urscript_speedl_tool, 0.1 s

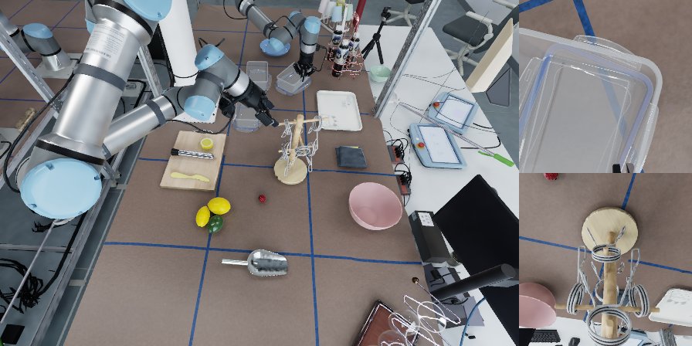R 59 650 695, 64 76 9, -14 0 99, 87. L 257 941 1316, -1 100 0, 92 1 -40, 8. Camera 1002, 1 82 57, 100 -1 0

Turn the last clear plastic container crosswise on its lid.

speedl(in_tool([0.000, 0.000, 0.000, 0.00, 0.00, 0.00]), a=5) # right
rq_move(1) # right
speedl(in_tool([0.043, -0.004, -0.001, -0.01, 0.00, -1.03]), a=5) # left
rq_move(232) # left
